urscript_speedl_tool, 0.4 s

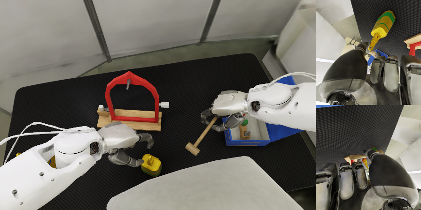R 182 652 264, -26 94 -24, 68 0 -73, 8, tips -39 -88 194, -36 -101 194, -20 -77 99, -1 -80 93, 17 -86 82. L -44 623 160, 45 87 -21, 42 0 91, 38, tips -48 73 198, -46 120 198, -21 76 101, -1 78 95, 16 83 83. Camera 780, 0 88 47, 100 0 0

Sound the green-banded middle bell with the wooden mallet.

speedl(in_tool([0.000, 0.000, 0.000, 0.00, 0.00, 0.00]), a=5) # right
rq_move(255) # right
set_thumb([0.000, 0.000, 0.000]) # right
set_index([0.000, 0.000, 0.000]) # right
set_middle([0.000, 0.000, 0.000]) # right
set_ring([0.000, 0.000, 0.000]) # right
set_little([0.000, 0.000, 0.000]) # right
speedl(in_tool([0.001, 0.001, 0.041, 0.00, 0.00, 0.02]), a=5) # left
rq_move(147) # left
set_thumb([0.000, 0.000, 0.000]) # left
set_index([0.000, 0.000, 0.000]) # left
set_middle([0.000, 0.000, 0.000]) # left
set_ring([0.000, 0.000, 0.000]) # left
set_little([0.000, 0.000, 0.000]) # left
